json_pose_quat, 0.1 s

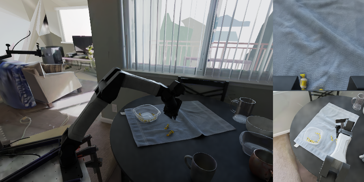R 560 -63 113, 65 20 -73, 34 -94 5, 20. Camera 7 -527 587, 50 77 -40, 84 -54 0
{"arm": {"position": [0.560, -0.063, 0.113], "rotation": [0.039, -0.916, -0.171, -0.362], "gripper": 0.020}}

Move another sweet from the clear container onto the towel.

{"arm": {"position": [0.545, -0.023, 0.133], "rotation": [0.097, -0.898, -0.272, -0.331]}}
